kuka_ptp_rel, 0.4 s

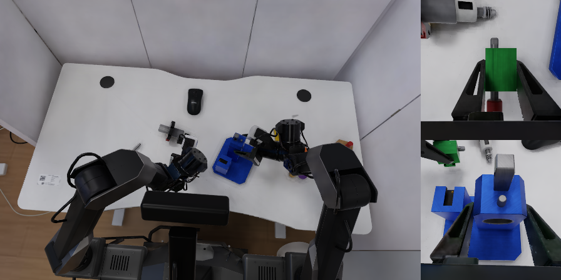R joints 14 119 -47 -29 41 -40, 374 -117 106, 30 79 -54, 94 -35 1, 55. L joints -50 125 -53 -21 29 -28, 330 48 55, 63 -10 -77, -19 -98 -2, 32. Camera 40 -35 947, 37 2 -93, 9 -100 1

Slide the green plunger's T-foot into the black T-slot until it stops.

R: GRIP(43.9)
L: PTP_REL {A1 -1.60, A2 0.17, A3 -7.42, A4 4.85, A5 -3.36, A6 4.84}
L: GRIP(19.6)
